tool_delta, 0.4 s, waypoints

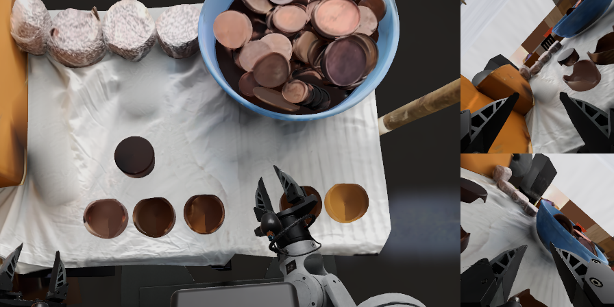R 81 953 200, -27 30 92, 70 -59 40, 47. L -379 946 45, 3 21 98, 71 69 -16, 79. Camera 1067, 0 97 25, 100 0 0

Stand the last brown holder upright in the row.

R622424555529546465499 L500500500500500500501
